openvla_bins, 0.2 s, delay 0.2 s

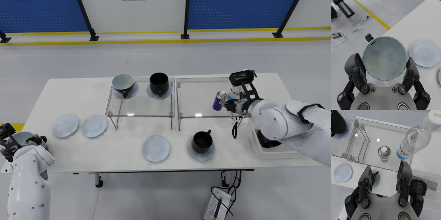R 251 -37 651, -19 -27 94, 97 -23 13, 71. L -587 140 698, -71 -13 69, 63 -55 55, 110. Camera 780, -2 -57 -82

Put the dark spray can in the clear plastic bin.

124 123 147 128 128 128 148 152 127 128 128 138 138 147
